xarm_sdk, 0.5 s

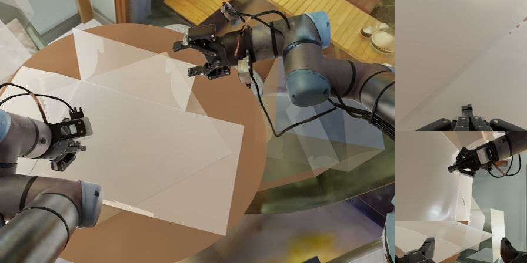R 616 -163 233, 36 79 -50, 21 45 86, 87. L 551 116 44, 19 -37 -91, 82 -46 35, 0. Camera 217 52 751, 36 -31 -88, -36 -91 18
right.set_servo_cartesian([616.0, -163.4, 232.8, 120.1, -0.2, 155.3])
right.set_gripper_position(847)
left.set_servo_cartesian([550.6, 116.2, 43.6, 159.0, 12.4, 56.1])
left.set_gripper_position(5)

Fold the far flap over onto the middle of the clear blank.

right.set_servo_cartesian([641.5, -180.9, 248.1, 120.1, -0.1, 155.3])
right.set_gripper_position(850)
left.set_servo_cartesian([549.0, 117.0, 41.6, 159.3, 12.4, 56.2])
left.set_gripper_position(0)
